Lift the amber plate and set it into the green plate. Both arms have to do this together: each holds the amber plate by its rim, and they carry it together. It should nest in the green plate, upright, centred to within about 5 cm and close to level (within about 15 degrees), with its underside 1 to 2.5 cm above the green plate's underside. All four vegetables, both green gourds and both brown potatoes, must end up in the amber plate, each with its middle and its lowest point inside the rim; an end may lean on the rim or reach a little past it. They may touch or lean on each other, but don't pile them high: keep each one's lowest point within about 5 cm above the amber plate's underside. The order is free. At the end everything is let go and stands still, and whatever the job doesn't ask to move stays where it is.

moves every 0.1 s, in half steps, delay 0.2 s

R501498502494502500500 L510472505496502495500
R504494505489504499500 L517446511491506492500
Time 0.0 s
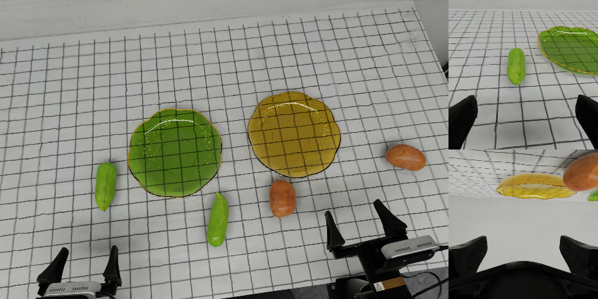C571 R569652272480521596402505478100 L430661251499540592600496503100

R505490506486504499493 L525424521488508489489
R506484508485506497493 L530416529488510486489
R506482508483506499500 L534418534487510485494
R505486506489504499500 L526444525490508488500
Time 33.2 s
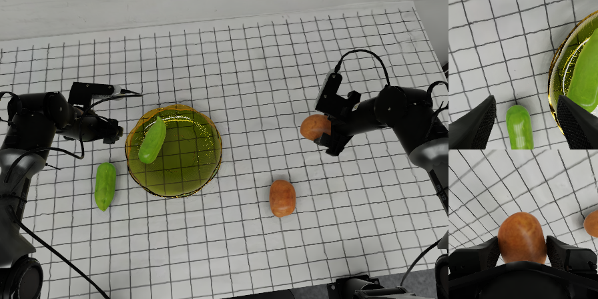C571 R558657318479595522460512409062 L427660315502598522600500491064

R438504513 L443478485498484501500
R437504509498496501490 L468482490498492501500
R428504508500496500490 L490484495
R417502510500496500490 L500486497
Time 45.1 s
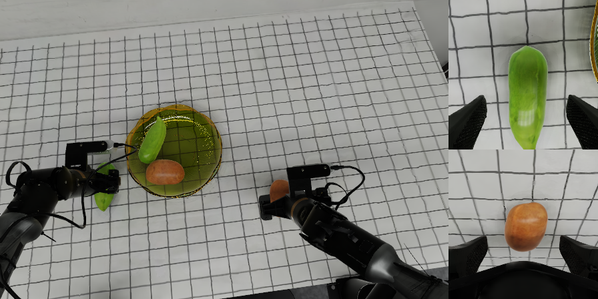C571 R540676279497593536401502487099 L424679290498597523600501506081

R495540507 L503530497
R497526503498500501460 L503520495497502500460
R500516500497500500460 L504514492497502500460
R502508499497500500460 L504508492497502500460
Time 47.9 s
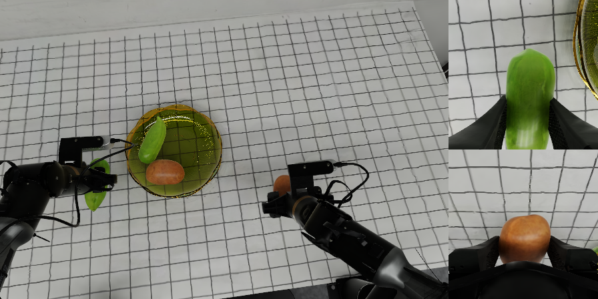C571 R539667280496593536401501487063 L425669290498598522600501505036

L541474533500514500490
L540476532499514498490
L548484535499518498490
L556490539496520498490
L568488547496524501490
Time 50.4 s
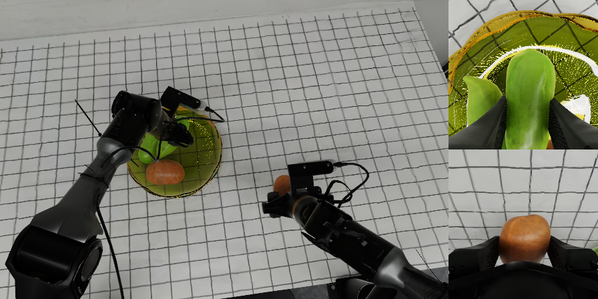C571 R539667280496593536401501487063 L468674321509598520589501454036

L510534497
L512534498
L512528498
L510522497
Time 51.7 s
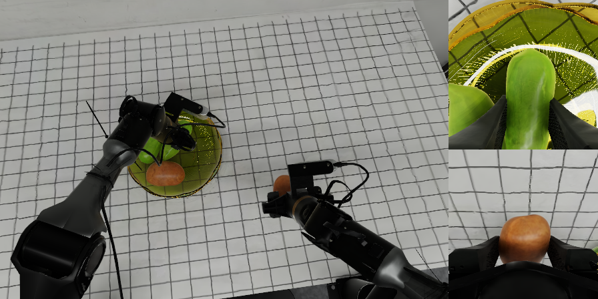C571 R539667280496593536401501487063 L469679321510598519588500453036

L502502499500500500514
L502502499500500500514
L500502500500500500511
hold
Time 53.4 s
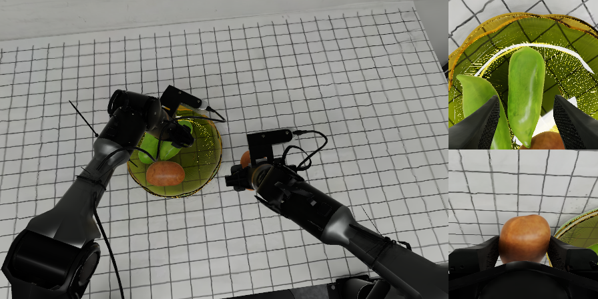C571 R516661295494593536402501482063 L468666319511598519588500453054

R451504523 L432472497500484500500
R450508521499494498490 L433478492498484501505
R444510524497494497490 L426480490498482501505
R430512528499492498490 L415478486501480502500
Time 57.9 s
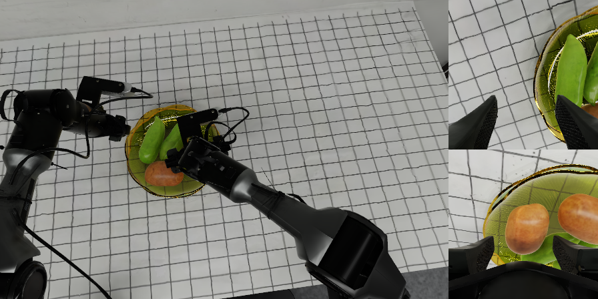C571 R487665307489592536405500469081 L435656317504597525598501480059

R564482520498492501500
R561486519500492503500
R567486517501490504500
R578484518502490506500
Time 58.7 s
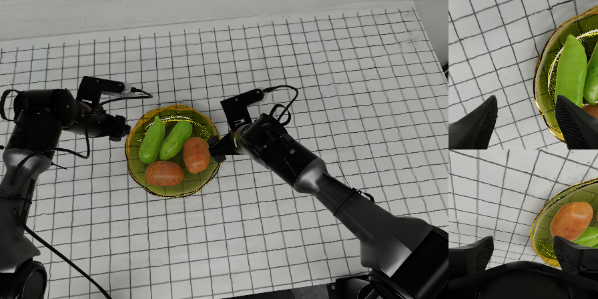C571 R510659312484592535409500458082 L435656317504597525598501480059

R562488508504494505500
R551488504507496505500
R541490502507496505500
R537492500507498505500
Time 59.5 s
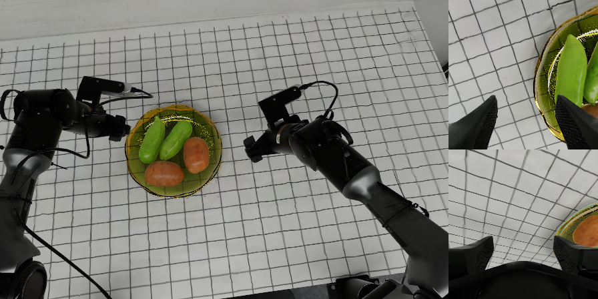C571 R527657313480590538412501452082 L435656317504597525598501480059

R517494501
R518492503504500505500
R517494501
R510494502
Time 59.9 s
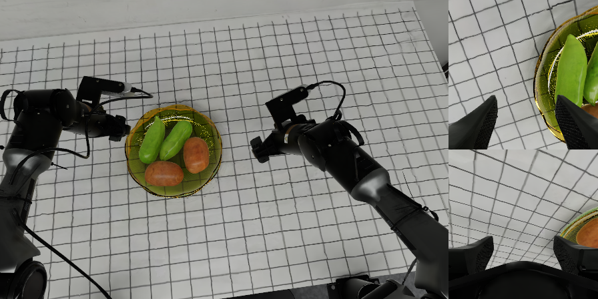C571 R530657313480590538413501452082 L435656317504597525598501480059

R504494502
R503494503
R501494504
R500494503
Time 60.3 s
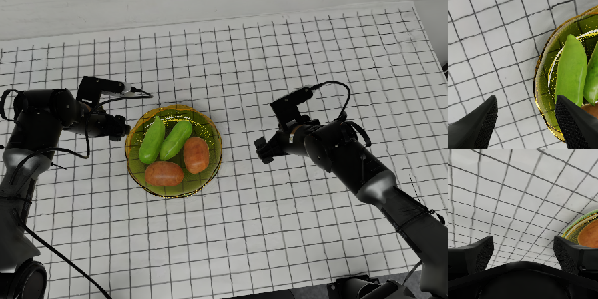C571 R531657312479590539413501451082 L435656317504597525598501480059

R500494503
R500494503
hold
hold
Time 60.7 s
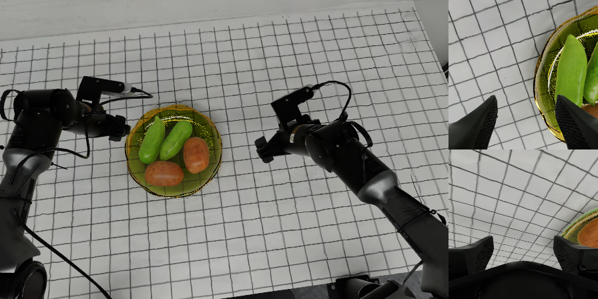C571 R531657313479589539412500452082 L435656317504597525598501480059

hold
hold
hold
hold
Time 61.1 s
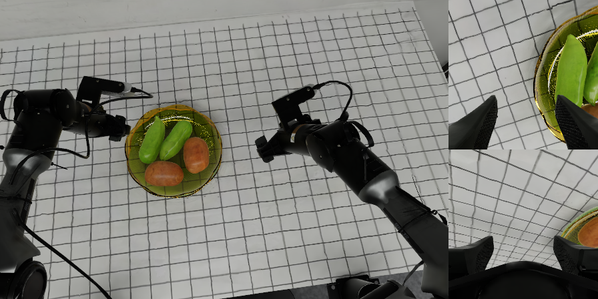C571 R531657313478589539412500452082 L435656317504597525598501480059

hold
hold
hold
hold
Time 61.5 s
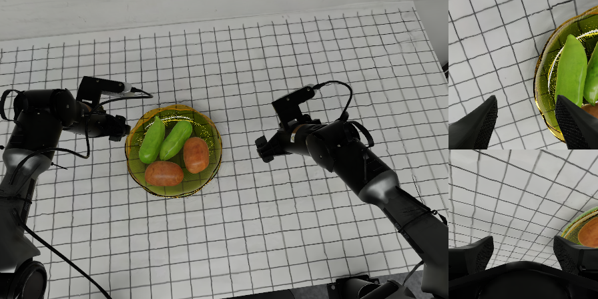C571 R531657313478589539412500452082 L435656317504597525598501480059

hold
hold
hold
hold
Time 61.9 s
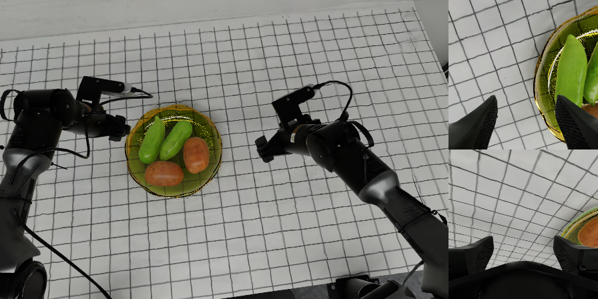C571 R531657313478589539412500452082 L435656317504597525598501480059

done
